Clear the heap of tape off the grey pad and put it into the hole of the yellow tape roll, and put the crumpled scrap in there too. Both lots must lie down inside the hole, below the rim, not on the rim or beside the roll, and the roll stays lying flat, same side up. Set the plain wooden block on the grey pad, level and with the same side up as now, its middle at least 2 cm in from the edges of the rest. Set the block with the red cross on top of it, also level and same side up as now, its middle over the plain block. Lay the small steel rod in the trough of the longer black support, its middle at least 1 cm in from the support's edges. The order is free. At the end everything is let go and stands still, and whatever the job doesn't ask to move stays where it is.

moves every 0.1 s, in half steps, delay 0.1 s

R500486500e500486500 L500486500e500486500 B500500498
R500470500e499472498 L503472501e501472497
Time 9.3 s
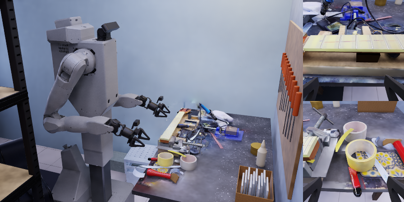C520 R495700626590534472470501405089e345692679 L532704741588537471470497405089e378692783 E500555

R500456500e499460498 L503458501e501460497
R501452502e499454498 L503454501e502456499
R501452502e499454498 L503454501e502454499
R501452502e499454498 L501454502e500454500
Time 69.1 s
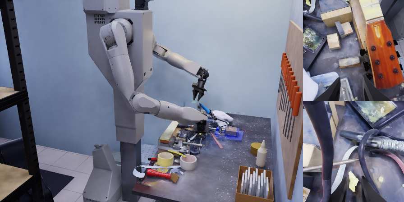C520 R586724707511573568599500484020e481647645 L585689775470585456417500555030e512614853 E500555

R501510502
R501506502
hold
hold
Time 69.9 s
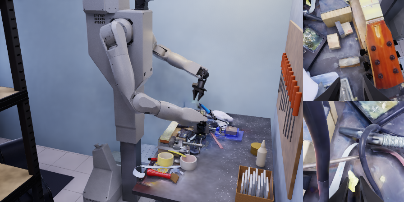C520 R586726707511573568599500484015e482647645 L585689775470585456417500555030e512614853 E500555

R498498501501500502494
R499498498501500502495
R499498498500500500495
R499498498500500500495
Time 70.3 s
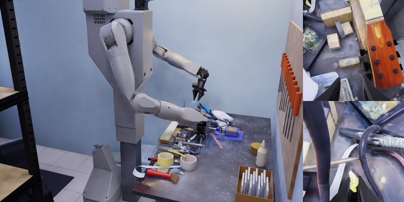C520 R586726708510573568599501484011e482647646 L585689775470585456417500555030e512614853 E500555

R499498498500500500506
hold
hold
hold
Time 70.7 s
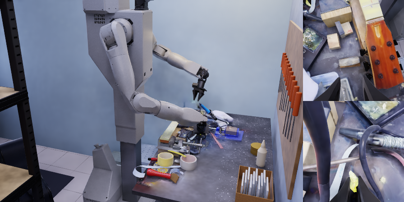C520 R586726708510573568599501484011e482647645 L585689775470585456417500555030e512614853 E500555

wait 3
R499484490
R497472478
R492460463501500502500
R489458449501498504500
R484458446502498506500
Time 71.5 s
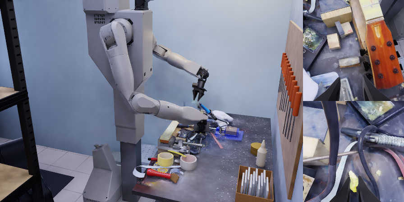C520 R586721704510573568599501486011e480647641 L585689775470585456417500555030e512614853 E500555

R485458448502498506500
R488450451501498504500
R488446451499498504500
R479434437492492503500
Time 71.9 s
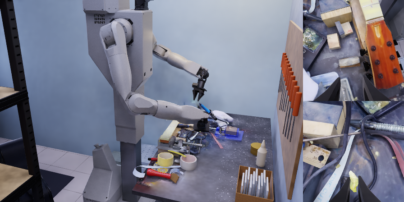C520 R583713694506572569599504487011e477645633 L585689775470585456417500555030e512614853 E500555

R470426424486488503500
R467434420484484501500
R470446424483484499500
R469454434485482499500
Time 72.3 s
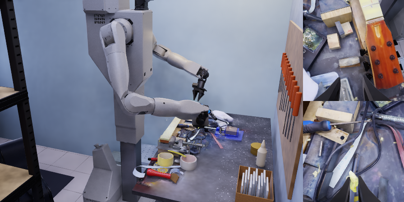C520 R577701681499578563600506495011e474641621 L585689775470585456417500555030e512614853 E500555

R477472463491488499500
R475474462489486499500
R464472455487480498500
R461466446485478499500
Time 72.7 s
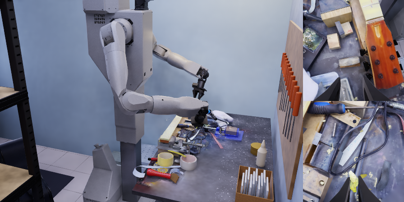C520 R571697673492582556600506505011e472636613 L585689775470585456417500555030e512614853 E500555

R465466434484478495500
R463468434484476495500
R464474449486478496500
R460480450486478496500
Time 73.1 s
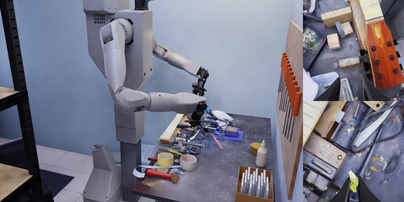C520 R564692661487588545598504520011e468630604 L585689775470585456417500555030e512614853 E500555

R456480445485474494500
R462480456488478496500
R463484447485480494500e480452452
R456484445485474492500e474448448
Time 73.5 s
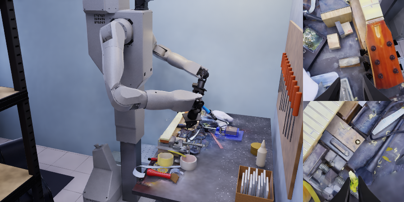C520 R556690652483592535594504535011e463625597 L585689775470585456417500555030e512614853 E500555

R465482453489478493500
R468484443487480494500
R458492445487476492500
R463492464491480492500
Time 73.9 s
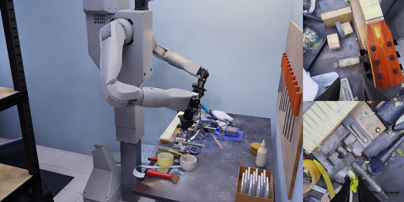C520 R549689642484596524587502550011e459618589 L585689775470585456417500555030e512614853 E500555

R457498455489480493500
R451504449489474491500e459454467
R456502464492478494500e468462473
R455504454490480495500
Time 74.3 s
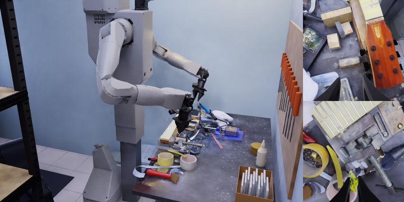C520 R541690634487598515577501563011e452611584 L585689775470585456417500555030e512614853 E500555

R459508448490474489500
R461506465493478492500
R448520459492480496500
R452528457493476492500
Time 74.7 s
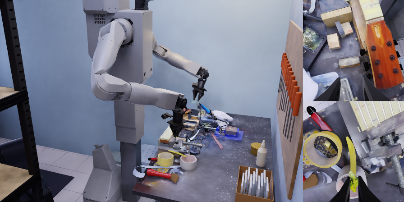C520 R535691625493600507567500574011e444605579 L585689775470585456417500555030e512614853 E500555

R457524466494478494500
R452536464493482498500
R462546469496480495500
R461556471496480493500
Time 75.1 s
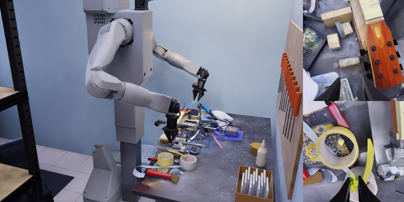C520 R528698618498600502554499584011e438601577 L585689775470585456417500555030e512614853 E500555

R463560477496488499500
R473554484498494501500
R488544496500496500500
R494534502
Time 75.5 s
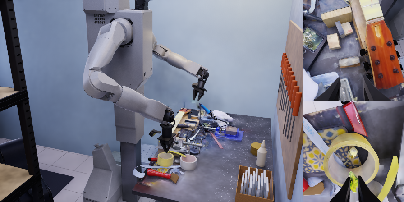C520 R523709613500600499548501588011e435602578 L585689775470585456417500555030e512614853 E500555

R493528504500496500500
R493520504
R492516503
R497512505
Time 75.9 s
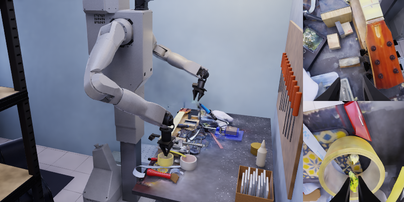C520 R522714613501600499545500589011e435604579 L585689775470585456417500555030e512614853 E500555

R499514504
R498514507
R496514506
R497512505
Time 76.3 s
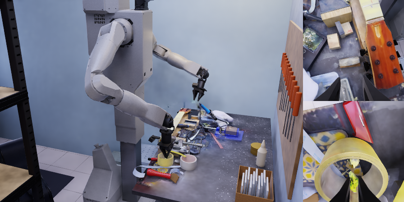C520 R523717613501600499545500589011e436605580 L585689775470585456417500555030e512614853 E500555

R497508505
R497502505
R497498505503500501514
R497498503503500501509
